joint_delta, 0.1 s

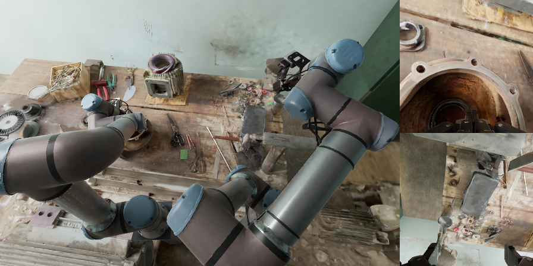R joints 45 -128 110 -94 -71 -41, 367 -308 424, 48 -2 -87, 0 100 -2, 87. L joints 99 -82 128 -146 -108 190, 460 375 76, 21 -28 -94, -6 -96 27, 2. Camera -160 26 1009, 52 0 -85, -3 -100 -2

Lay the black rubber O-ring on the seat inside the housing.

L500508503490500500499
